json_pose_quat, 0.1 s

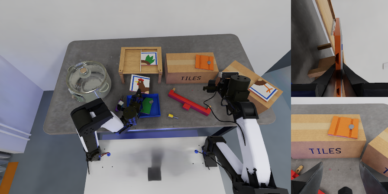R 277 -317 257, 84 -5 -54, -6 -100 0, 51. L 309 60 141, 97 -22 -4, -2 -25 97, 8. Camera -117 22 862, 47 0 -88, -3 -100 -2
{"right": {"position": [0.277, -0.317, 0.257], "rotation": [0.016, 0.877, -0.026, 0.479], "gripper": 0.051}, "left": {"position": [0.309, 0.060, 0.141], "rotation": [0.484, 0.614, 0.377, 0.496], "gripper": 0.008}}

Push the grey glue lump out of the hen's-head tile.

{"right": {"position": [0.278, -0.316, 0.260], "rotation": [0.013, 0.875, -0.024, 0.484]}, "left": {"position": [0.315, 0.057, 0.134], "rotation": [0.528, 0.559, 0.450, 0.454], "gripper": 0.000}}
